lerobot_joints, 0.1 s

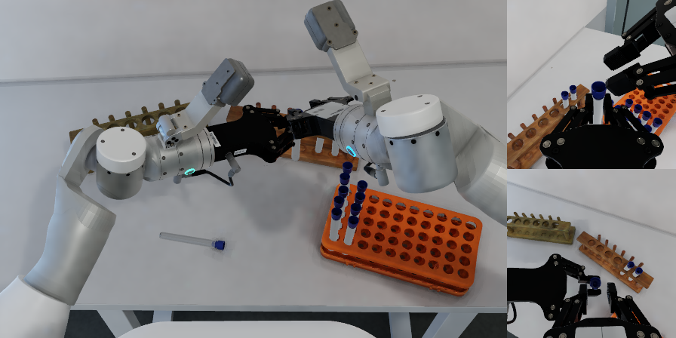R joints 73 38 -62 -110 115 46 -58, 526 -41 272, 69 34 -64, 45 -89 1, 25. L joints -40 25 32 -90 -28 32 -39, 540 -30 225, 43 -87 -25, -89 -45 0, 12. Camera 24 7 878, 56 3 -83, 1 -100 -3
{"right_j1.pos": 72.8, "right_j2.pos": 38.5, "right_j3.pos": -61.7, "right_j4.pos": -109.9, "right_j5.pos": 115.1, "right_j6.pos": 45.9, "right_j7.pos": -57.6, "right_grip.pos": 35, "left_j1.pos": -40.1, "left_j2.pos": 24.8, "left_j3.pos": 32.1, "left_j4.pos": -90.4, "left_j5.pos": -27.6, "left_j6.pos": 32.2, "left_j7.pos": -38.6, "left_grip.pos": 16}

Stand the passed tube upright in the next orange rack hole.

{"right_j1.pos": 71.8, "right_j2.pos": 36.4, "right_j3.pos": -63.0, "right_j4.pos": -106.8, "right_j5.pos": 111.5, "right_j6.pos": 45.5, "right_j7.pos": -55.0, "right_grip.pos": 35, "left_j1.pos": -40.1, "left_j2.pos": 24.7, "left_j3.pos": 32.1, "left_j4.pos": -90.4, "left_j5.pos": -27.6, "left_j6.pos": 32.2, "left_j7.pos": -38.6, "left_grip.pos": 0}
